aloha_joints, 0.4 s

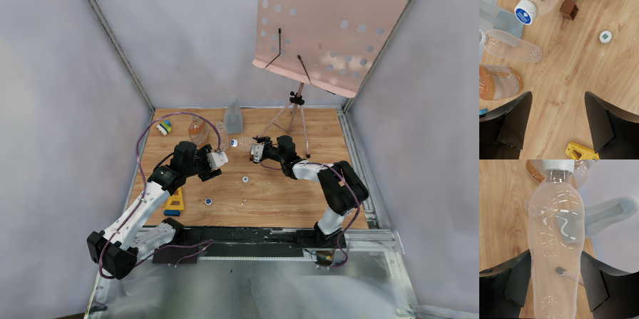R joints 28 99 46 39 -33 -53, 390 -22 146, 46 86 -21, 70 -20 69, 58. L joints -28 57 53 -33 14 42, 261 147 216, 56 -57 -60, -83 -38 -41, 67. Camera -146 8 964, 49 3 -87, 1 -100 -3
[-0.496, 0.998, 0.919, -0.580, 0.242, 0.730, 0.74, 0.491, 1.732, 0.806, 0.674, -0.579, -0.924, 0.65]

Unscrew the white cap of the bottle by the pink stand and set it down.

[-0.530, 1.019, 0.925, -0.418, 0.315, 0.908, 0.75, 0.486, 1.749, 0.766, 0.922, -0.842, -1.030, 0.19]
